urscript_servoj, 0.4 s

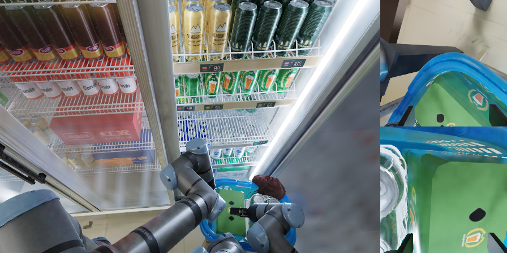R joints 35 -111 157 -127 -67 128, 297 -223 -68, 23 35 -91, 5 93 37, 87. L joints 43 -85 119 -115 -116 196, 299 -85 25, -43 -20 -88, 77 44 -47, 87. Camera 73 2 890, 60 0 -80, -1 -100 0
servoj([0.6031, -1.9307, 2.7388, -2.2133, -1.1670, 2.2280]) # right
rq_move(1) # right
servoj([0.7588, -1.4758, 2.0817, -2.0140, -2.0323, 3.4234]) # left
rq_move(1) # left

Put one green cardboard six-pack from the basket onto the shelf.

servoj([0.6421, -1.8807, 2.7444, -2.3009, -1.1586, 2.3291]) # right
rq_move(0) # right
servoj([0.7267, -1.4222, 2.1022, -2.1030, -2.0390, 3.3886]) # left
